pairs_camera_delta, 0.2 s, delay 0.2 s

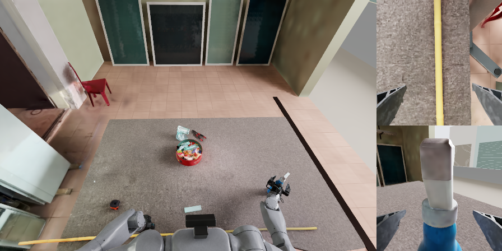R 671 390 1219, 66 -48 58, 75 48 -45, 82. L -245 662 1059, 20 68 71, 2 72 -69, 82. Camera 1326, 1 -69 -72

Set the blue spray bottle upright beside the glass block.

R: position x=+5 y=-3 z=+4 rotation rx=+0.0 ry=+0.0 rz=-0.1 grip=+1 | L: position x=+0 y=+0 z=+0 grip=+1
